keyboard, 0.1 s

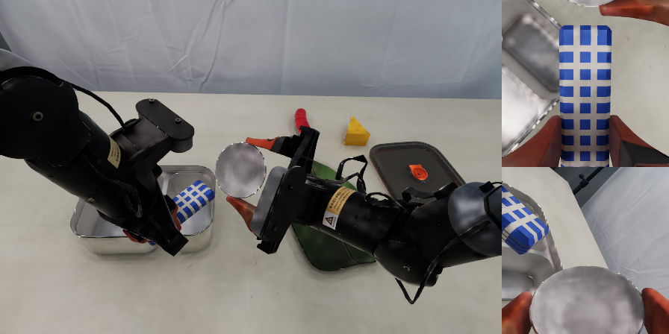R 1 333 325, -75 20 63, 32 -73 61, 78. L -102 335 246, 24 94 25, 70 1 -71, 33. Camera 485, 1 70 71, 100 -2 0

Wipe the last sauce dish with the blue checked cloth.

R> k10 e2 j8 x12 L> x13
